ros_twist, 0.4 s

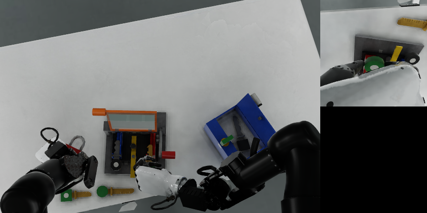R 287 16 97, 34 1 -94, 8 100 4, 34, tips -19 114 202, -19 172 220, -32 110 174, -53 115 167, -72 125 156. L 390 239 69, -11 -36 -93, 73 60 -32, 60, tips 29 102 189, 31 195 198, 39 126 148, 60 131 142, 81 134 135. Camera 170 16 1276, 25 -6 -97, -24 -97 0

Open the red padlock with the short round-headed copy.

right_twist: {linear: {x: -0.004, y: -0.027, z: 0.242}, angular: {x: 1.12, y: 0.56, z: 0.10}}
right_gripper: {position: 0.000}
right_thumb: {thumb_x: 0.000, thumb_y: 0.000, thumb_z: 0.000}
right_index: {index_x: 0.000, index_y: 0.000, index_z: 0.000}
right_middle: {middle_x: 0.000, middle_y: 0.000, middle_z: 0.000}
right_ring: {ring_x: 0.000, ring_y: 0.000, ring_z: 0.000}
right_little: {little_x: 0.000, little_y: 0.000, little_z: 0.000}
left_twist: {linear: {x: -0.092, y: -0.152, z: 0.106}, angular: {x: -0.96, y: 0.56, z: 0.77}}
left_gripper: {position: 0.014}
left_thumb: {thumb_x: 0.000, thumb_y: 0.000, thumb_z: 0.000}
left_index: {index_x: 0.000, index_y: 0.000, index_z: 0.000}
left_middle: {middle_x: 0.000, middle_y: 0.000, middle_z: 0.000}
left_ring: {ring_x: 0.000, ring_y: 0.000, ring_z: 0.000}
left_little: {little_x: 0.000, little_y: 0.000, little_z: 0.000}
